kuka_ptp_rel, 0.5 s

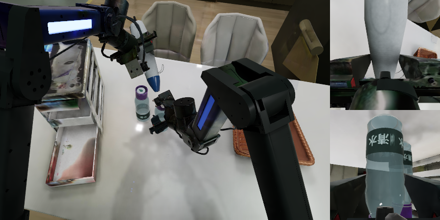R joints 26 139 54 52 -6 -4, 432 -3 88, 69 48 -54, -57 82 0, 55. L joints -16 133 109 -29 21 153, 556 58 250, 44 -47 -76, 0 -85 52, 54. Camera -2 -8 693, 60 -1 -80, 2 -100 3

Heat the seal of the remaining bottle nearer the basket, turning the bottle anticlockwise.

R: PTP_REL {A1 -10.83, A2 3.58, A3 19.12, A4 -37.04, A5 -36.37, A6 -36.14}
R: GRIP(41.3)
L: GRIP(13.8)
